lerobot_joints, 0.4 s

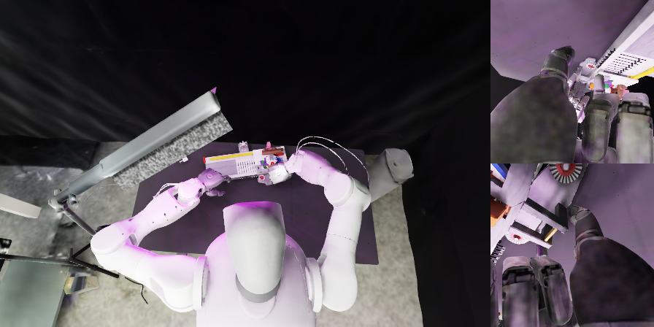R joints 105 -18 -59 64 -117 -46 36, 475 -107 45, 24 6 -97, 15 -99 -2, 57, tips -51 -63 200, -49 -132 201, -26 -79 97, -5 -80 91, 14 -85 82. L joints 65 -67 6 110 -111 0 -2, 406 138 123, 4 -32 -95, 91 -37 17, 47, tips -47 75 195, -46 132 195, -22 83 95, -3 85 90, 15 90 78. Camera 7 29 1301, 40 1 -91, 1 -100 -1
{"right_j1.pos": 105.0, "right_j2.pos": -18.3, "right_j3.pos": -59.3, "right_j4.pos": 64.0, "right_j5.pos": -116.7, "right_j6.pos": -45.8, "right_j7.pos": 35.7, "right_grip.pos": 59, "right_thumb_x.pos": -50.9, "right_thumb_y.pos": -62.9, "right_thumb_z.pos": 200.1, "right_index_x.pos": -48.9, "right_index_y.pos": -132.1, "right_index_z.pos": 201.2, "right_middle_x.pos": -25.5, "right_middle_y.pos": -78.7, "right_middle_z.pos": 97.0, "right_ring_x.pos": -4.5, "right_ring_y.pos": -80.4, "right_ring_z.pos": 90.8, "right_little_x.pos": 14.0, "right_little_y.pos": -84.7, "right_little_z.pos": 81.8, "left_j1.pos": 64.9, "left_j2.pos": -67.4, "left_j3.pos": 5.9, "left_j4.pos": 110.4, "left_j5.pos": -110.9, "left_j6.pos": 0.2, "left_j7.pos": -1.9, "left_grip.pos": 48, "left_thumb_x.pos": -46.6, "left_thumb_y.pos": 74.6, "left_thumb_z.pos": 194.8, "left_index_x.pos": -46.1, "left_index_y.pos": 132.2, "left_index_z.pos": 195.3, "left_middle_x.pos": -22.2, "left_middle_y.pos": 83.2, "left_middle_z.pos": 95.4, "left_ring_x.pos": -3.1, "left_ring_y.pos": 85.0, "left_ring_z.pos": 89.7, "left_little_x.pos": 15.4, "left_little_y.pos": 89.9, "left_little_z.pos": 78.1}

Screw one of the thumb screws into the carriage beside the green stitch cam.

{"right_j1.pos": 105.8, "right_j2.pos": -18.7, "right_j3.pos": -59.4, "right_j4.pos": 64.8, "right_j5.pos": -116.8, "right_j6.pos": -45.5, "right_j7.pos": 35.5, "right_grip.pos": 61, "right_thumb_x.pos": -50.8, "right_thumb_y.pos": -63.2, "right_thumb_z.pos": 200.1, "right_index_x.pos": -48.8, "right_index_y.pos": -131.6, "right_index_z.pos": 201.1, "right_middle_x.pos": -25.5, "right_middle_y.pos": -78.7, "right_middle_z.pos": 97.0, "right_ring_x.pos": -4.5, "right_ring_y.pos": -80.4, "right_ring_z.pos": 90.8, "right_little_x.pos": 14.0, "right_little_y.pos": -84.7, "right_little_z.pos": 81.8, "left_j1.pos": 64.9, "left_j2.pos": -67.4, "left_j3.pos": 5.9, "left_j4.pos": 110.4, "left_j5.pos": -110.9, "left_j6.pos": 0.2, "left_j7.pos": -1.9, "left_grip.pos": 50, "left_thumb_x.pos": -46.5, "left_thumb_y.pos": 75.1, "left_thumb_z.pos": 194.7, "left_index_x.pos": -45.8, "left_index_y.pos": 131.4, "left_index_z.pos": 195.3, "left_middle_x.pos": -22.2, "left_middle_y.pos": 83.3, "left_middle_z.pos": 95.3, "left_ring_x.pos": -3.1, "left_ring_y.pos": 85.0, "left_ring_z.pos": 89.7, "left_little_x.pos": 15.4, "left_little_y.pos": 89.9, "left_little_z.pos": 78.1}
